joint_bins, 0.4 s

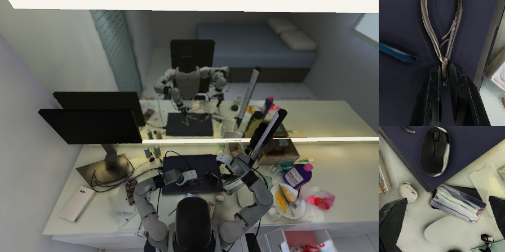R joints -111 -77 82 0 44 71 72, 295 -189 168, 14 21 -97, 82 -57 0, 82. L joints -89 47 -72 -6 -69 66 -22, 285 15 33, 9 -41 -91, -97 -25 2, 6. Camera -88 33 995, 65 -3 -76, -3 -100 2

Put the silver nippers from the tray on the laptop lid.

128 128 128 128 128 128 128 254 127 127 128 128 127 129 130 68
